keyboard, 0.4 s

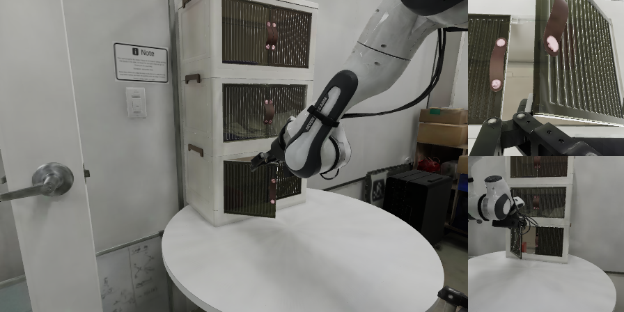R 95 252 896, -42 63 65, -84 1 -55, 87. Camera 486, 0 23 97, 100 0 0

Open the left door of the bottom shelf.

> a19 r1 s47 k1 q1 l1
